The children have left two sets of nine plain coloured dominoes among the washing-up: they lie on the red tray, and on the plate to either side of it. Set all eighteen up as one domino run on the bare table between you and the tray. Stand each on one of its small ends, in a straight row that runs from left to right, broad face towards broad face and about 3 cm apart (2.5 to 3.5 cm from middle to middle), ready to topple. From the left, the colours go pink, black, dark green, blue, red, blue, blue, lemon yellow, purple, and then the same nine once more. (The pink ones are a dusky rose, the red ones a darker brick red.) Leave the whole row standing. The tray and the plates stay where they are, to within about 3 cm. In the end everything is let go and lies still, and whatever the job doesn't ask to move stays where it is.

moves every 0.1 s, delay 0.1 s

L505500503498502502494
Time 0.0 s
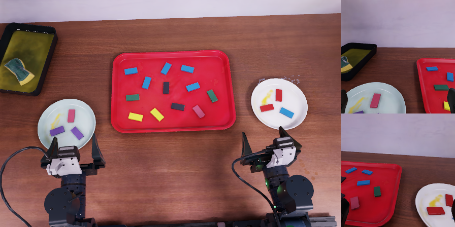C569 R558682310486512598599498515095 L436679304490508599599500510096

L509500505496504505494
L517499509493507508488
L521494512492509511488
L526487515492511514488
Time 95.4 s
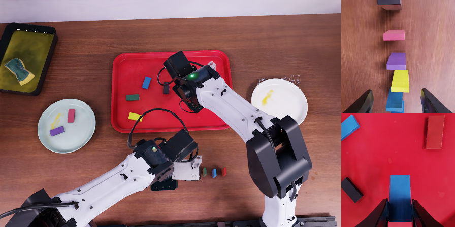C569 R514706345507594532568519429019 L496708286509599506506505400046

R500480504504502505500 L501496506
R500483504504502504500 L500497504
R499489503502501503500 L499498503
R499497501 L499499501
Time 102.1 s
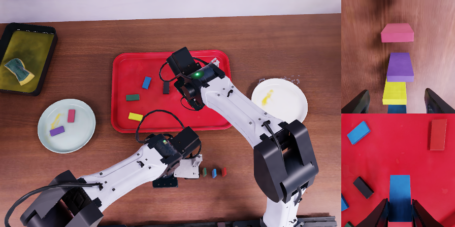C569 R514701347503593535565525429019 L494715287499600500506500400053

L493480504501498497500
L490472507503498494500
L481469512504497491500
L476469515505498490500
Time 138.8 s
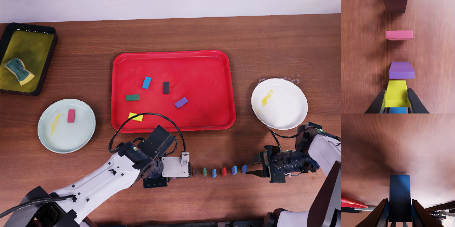C569 R554715290433574499506503400019 L495716287530596501506499400020

L504484504505500496494
L504483505506500495504
L503485505505500496500
L501492502503500498500
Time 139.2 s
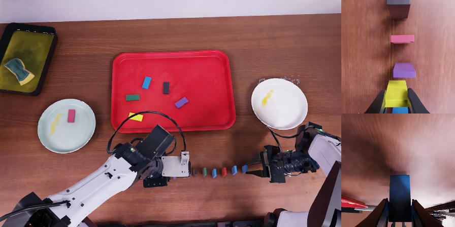C569 R554715290433574499506503400019 L496712288533594505506503400020

L499496500
L498499499500500500500
L497501499
L497502498499501501500
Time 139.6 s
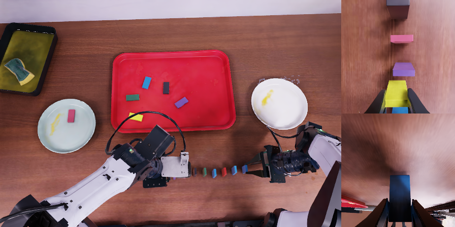C569 R554715290433574499506503400019 L495713288532594504506502400020

L496504498
L496505498498501502500
L496506498
L496505499
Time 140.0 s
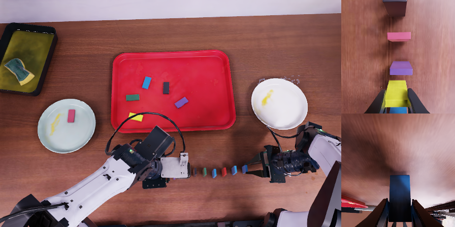C569 R554715290433574499506503400019 L495714287531595503506501400020

L497503499
L497502500
L498502500
L498502500
L498502500
L498501500
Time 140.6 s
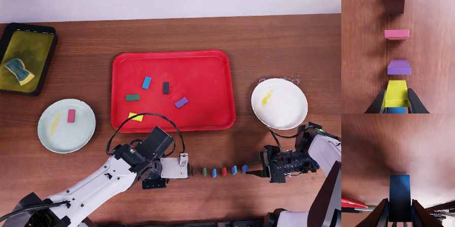C569 R554715290433574499506503400019 L494714287531595502506500400020

hold
hold
hold
hold
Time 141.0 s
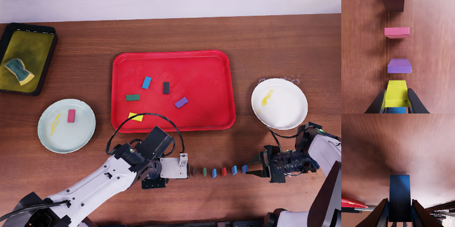C569 R554715290433574499506503400019 L494714287531595502506500400020

L499502499
L498503498499500501500
L498504498
L499503499499500501500
L499502499
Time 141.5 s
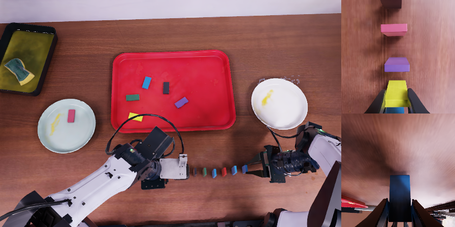C569 R554715290433574499506503400019 L493715286530596501505499400020

L500501500
hold
hold
L500501500500499500534
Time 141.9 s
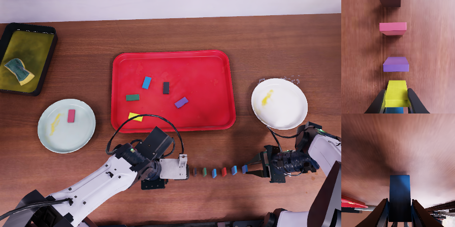C569 R554715290433574499506503400019 L493716286529596501505499400027

L500501500500499500534
L500501500500500500519
hold
L501490501503500497500
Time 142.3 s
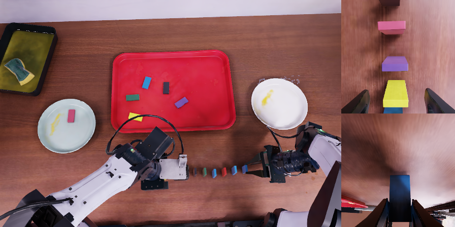C569 R554715290433574499506503400019 L493716286529596500505499400053

L501480502507500494500
L501475503508497493500
L502474505506495494500
L499475510504491495500
L498473517503488495500
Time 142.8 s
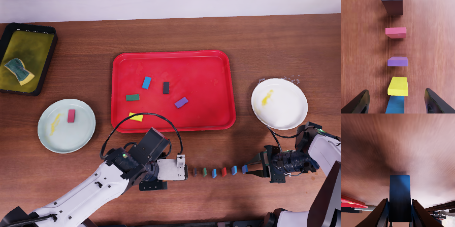C569 R554715290433574499506503400019 L492710286533594506510503401053

L498469532506484493500
L500465543508483491500
L501468541508485491500
L501471543508485491500
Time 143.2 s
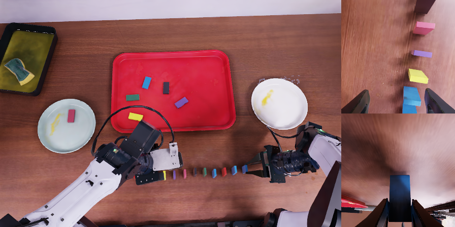C569 R554715290433574499506503400019 L489705294536592514525506403053

L500474546507484491500
L501476543507485492500
L500480543506485492494
L499481546506484491494
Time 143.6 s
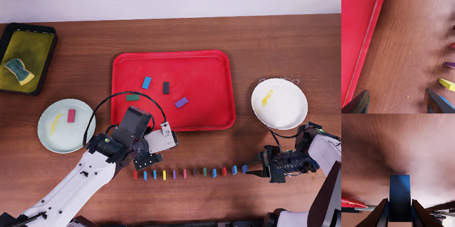C569 R554715290433574499506503400019 L488702306539589525539509408051

L498482543506485492495
L498483543505484492500
L497483546506483492500
L498484544506484492500
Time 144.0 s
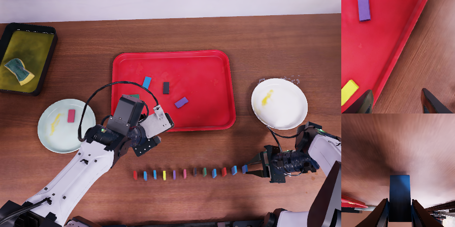C569 R554715290433574499506503400019 L485701319540584536556509418046

L496486545506484492500
L495487548506482492500
L494487544505484493500
L493489545505483494500
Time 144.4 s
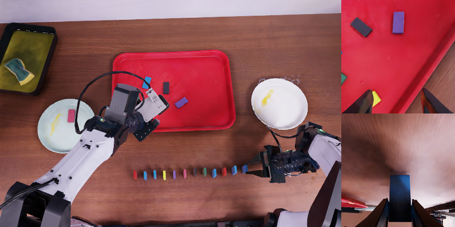C569 R554715290433574499506503400019 L484701330539581544567507426046

L493489549506482493500
L493490546506483494500
L491493545506482494500
L491494548506480494500
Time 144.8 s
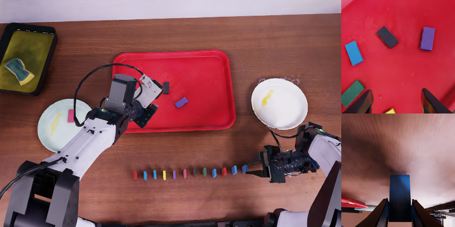C569 R554715290433574499506503400019 L482703341537577552577506437046

L491494545506482494500
L490499545506481494500
L490501544506481494500
L490502542505482494500
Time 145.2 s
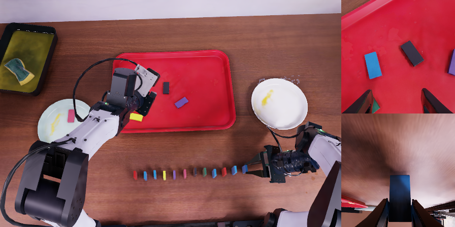C569 R554715290433574499506503400019 L480707353532572561587503450046

L491504534505483495500
L493502530506485495500
L494502525505486496500
L495502521504488497500
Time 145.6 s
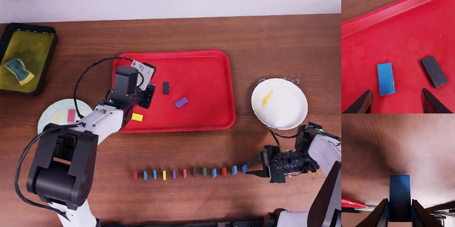C569 R554715290433574499506503400019 L478712359528570566592500462046

L496498518504490498500
L498496516504492498500
L499495515504494498500
L500497513504495499500
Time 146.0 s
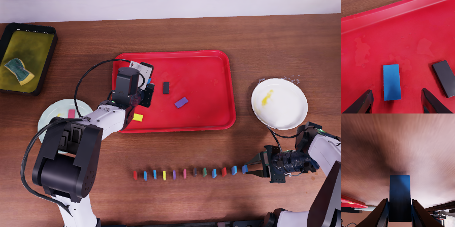C569 R554715290433574499506503400019 L477715361525569568595498468046

L500498512504495499500
L500500511504495499500
L500499509503495499500
L500499507502496500500
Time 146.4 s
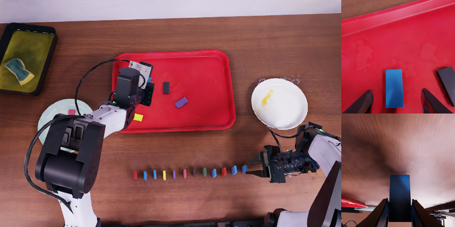C569 R554715290433574499506503400019 L477716363524567570595498470046

L500497506501497500500
L500496506502497500500
L501496506502497500500
L501496506
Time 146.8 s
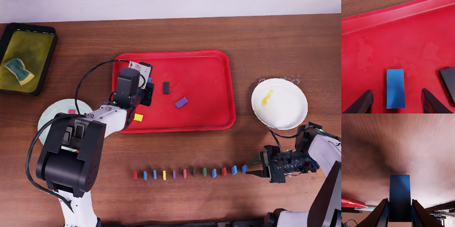C569 R554715290433574499506503400019 L476717363522567571596498472046

L501496506
L502494506
L503493505
L503494504
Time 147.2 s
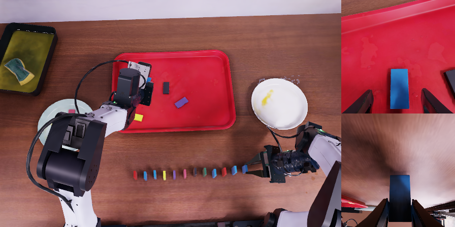C569 R554715290433574499506503400019 L476717364521567571597498474046

L503496503
L502497502
L501498501
hold
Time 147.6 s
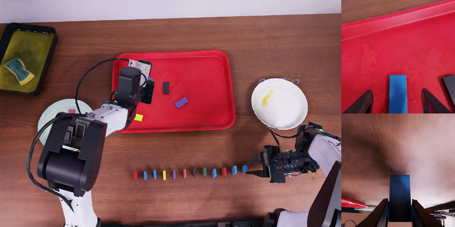C569 R554715290433574499506503400019 L476715365521566572596498474046

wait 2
R499502499498500500500 L500509497498501501500
R499504497497500501500 L500516495496501501500
R498505496496500501500 L500521494495501501500
R498506495495500502500 L499521494495501501500
R498505496495500502500 L499514496497501501500
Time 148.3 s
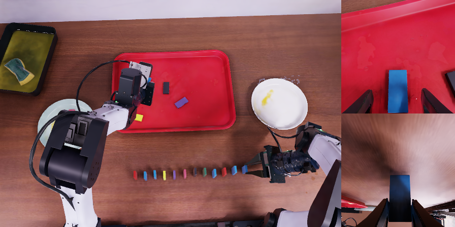C569 R554716290433574497506501400019 L476721363520569570596498474046

R498505496496500501500 L500509497
R499503497497500501500 L500505498
R499503498 L500504498
R499503498497500501535 L500504497499501501494
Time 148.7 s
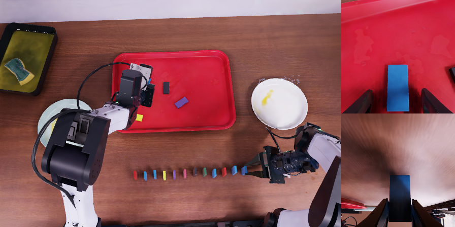C569 R554716289432573496506500400019 L476721363520569569596498474046

R499502498498500501535 L500504498499501501494
R499502498498500500519 L500504498499500501488
L500504498499500501488
R502497500502501499500 L500503498499500500488
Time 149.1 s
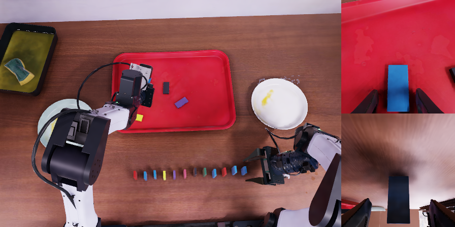C569 R554717289432573495506499400053 L476721364520569569597499474028

R504493501506502497500 L500502498499501500488
R503485503511502495500 L501491500501501499488
R503479506515501494500 L502480502504501499488
R494474511514497495500 L502477502504501498489
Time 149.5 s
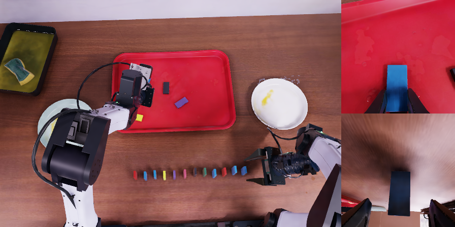C569 R554713290435576503505509400053 L476721364520569570597499474019

R484471515511494497500 L501474501505501498494
R478470518510493498500 L501471501505501498494
R474470526512492498494 L500467498504499497494
R470472528514491498494 L499466495501497495504
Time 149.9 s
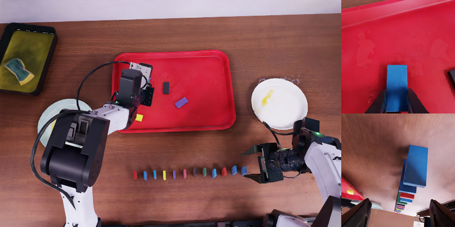C569 R547706294437578505517519403049 L476718363520569570597498474019

R469475527514492499489 L499466494501496494500
R467476527515491499492 L498466490498492491500
R465477528516490499500 L497466486495490489500
R473480524513492499500 L498468489497490489500
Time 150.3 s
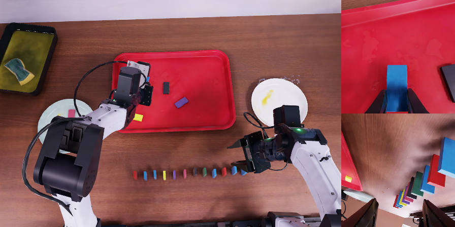C569 R537702300437577507529532410040 L475715359519573565598493479019

R473483523514491498500 L497467489497489488500
R470486525517488496500 L496469485494487487500
R466487526519486495500 L495469481492485485500
R467488526520485495500 L495466482493484484500
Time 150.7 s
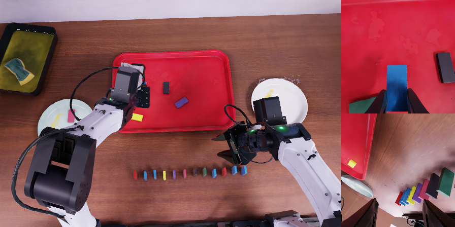C569 R526699305436577509542544421040 L473712352518579558598484492019

R469490526520485495500 L494467482494484483500
R470490526522484495500 L494470481493483483500
R471491525523483495500 L493474479492483483500
R471490524524482495500 L491478478491483484500
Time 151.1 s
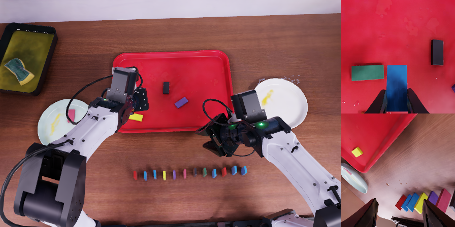C569 R516699310437577512556555438040 L473707344520584550596472509019

R471491524524482495500 L489480478491482484500
R471491524525481495500 L489483477491482484500
R472491524525481495500 L490485475490482484500
R472491523525481495500 L490489472489483485500
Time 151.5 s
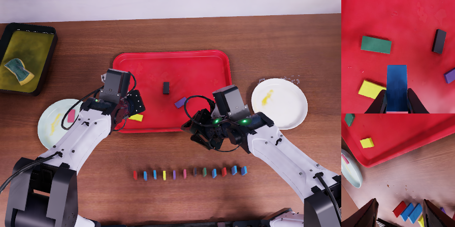C569 R507699314436576513567563462040 L470704337523587543589463528019

R472491523526481495500 L490492469488483485500
R472492523526480496500 L490494469487483485500
R473492522526480496500 L490494469487483485500
R474493522526480496500 L491495469487483485500
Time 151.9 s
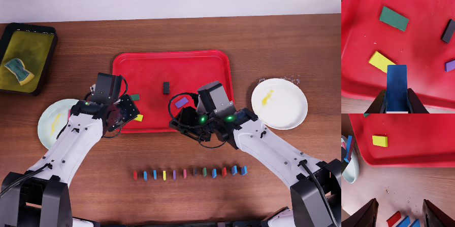C569 R498700319436575516575566492040 L467703327528590532577459549019

R473493521526480496500 L492495468487483485500
R473493521526480496500 L493496468487483485500
R473493520526480496500 L493496468487483485500
R473493520526480496500 L494497467487483485500
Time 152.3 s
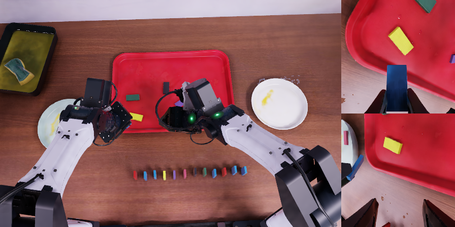C569 R492702322435574517576563517040 L465703319534591524565459564019

R474494520527479496500 L494498467487483486500
R474494519527479497500 L495498467487483486500
R475495518526479497500 L496499467487483486500
R474496518526479497500 L496499467487483485500
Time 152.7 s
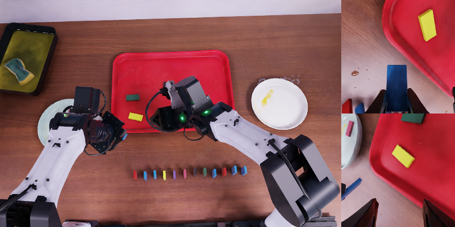C569 R485704325433572518571554545040 L462704310541590517549463579019

R474496518526479497500 L497500467487483485500
R475497517526479497500 L498500468487484485500
R476498516526479497500 L499501468487484486500
R476499516526479497500 L500501468487484486500
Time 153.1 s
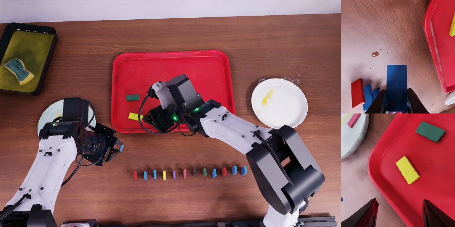C569 R479708329432570519559539571040 L461706300550586511529471591019

R477500515526479497500 L501502468487483486500
R477501514526479498500 L502504468487483485500
R479502512526479498500 L504506470487484485500
R481502511524481498500 L506507474488485486500
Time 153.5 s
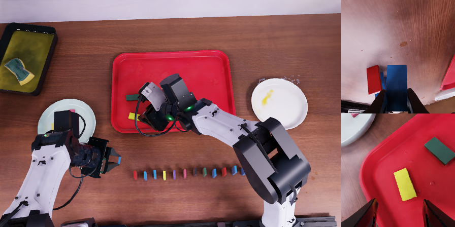C569 R475712332430569519546523586040 L460708292558581508514481597019

R484499508520484499500 L506505480490488489500
R485497508517486499500 L506505484492489490500
R486496508515488500500 L506505487493490491500
R486495507514489501500 L506507487492490492500
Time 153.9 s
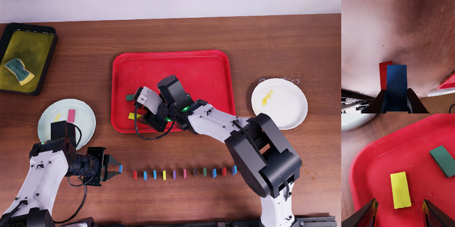C569 R474715333430569519535509593040 L461710287564577506504489599019

R487495506512490501500 L505506490493491493500
R488495505510491501500 L505507491494492494500
R488497504509492502500 L505507492495494495500
R488497505508493502500 L505508492495494495500
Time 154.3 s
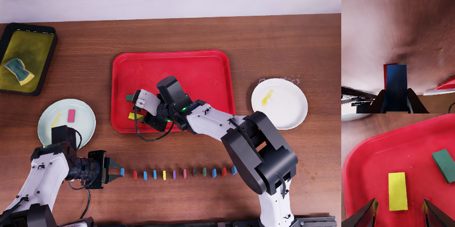C569 R473717333430568519528501596040 L462712286566575507499492600019

R489497504506494502500 L504506492496495495500
R489495503505496502500 L504504492496495496500
R489491504505497503500 L503501493497496496500
R489489504504497503500 L503501494497496497500
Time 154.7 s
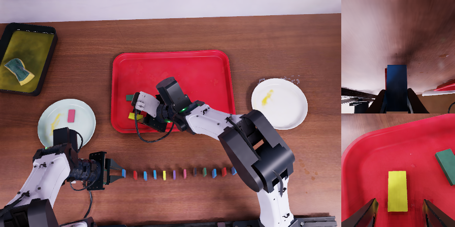C569 R473719333429568519525499597040 L463714286567574506497494600019

R490490503504497503500 L502501494497497497500
R490490503503498503500 L502501494497497497500
R491492503503498502500 L502500495498497498500
R493494502 L501499497
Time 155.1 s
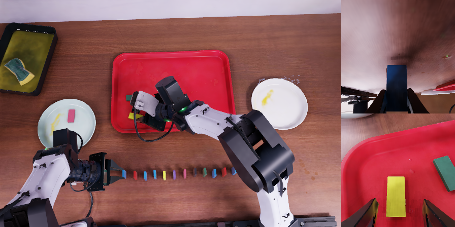C569 R471717334428566520524497597040 L463714285568573506495496600019

R497497501
L500498501
hold
hold
